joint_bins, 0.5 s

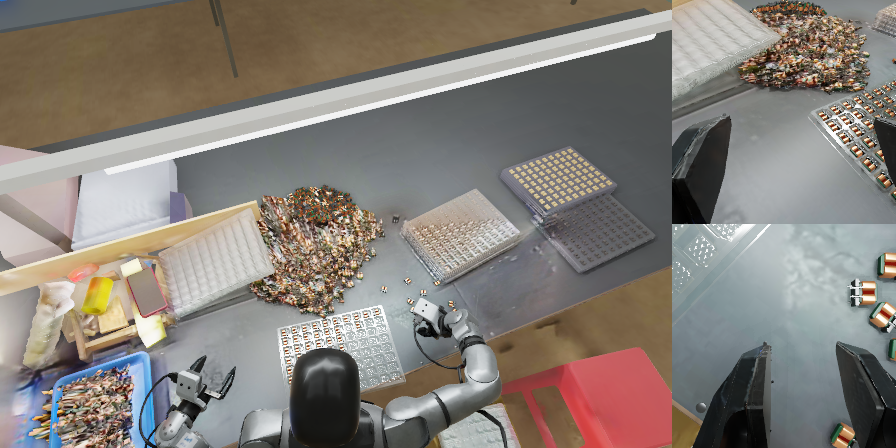R joints -55 -77 74 22 52 7 45, 295 -259 57, 28 40 -87, 84 -54 1, 35. L joints 17 18 76 -38 -23 48 -80, 159 285 182, 90 -35 -25, -34 -94 9, 80. Camera -87 -10 1133, 57 0 -82, -1 -100 -1

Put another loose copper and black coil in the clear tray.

147 122 122 143 162 140 110 111 128 128 128 128 128 128 128 255
